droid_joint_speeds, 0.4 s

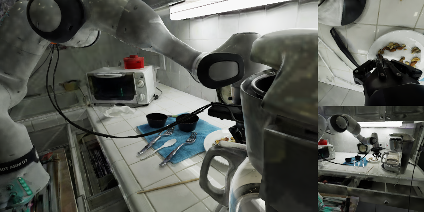R joints -25 43 -12 -80 1 129 -36, 614 -440 18, 1 -16 -99, -6 99 -16, 10. Camera 162 -696 374, 47 81 -36, 85 -52 -7

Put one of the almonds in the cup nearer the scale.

[0.00, -0.06, 0.00, 0.02, -0.01, -0.07, 0.00, 1.00]
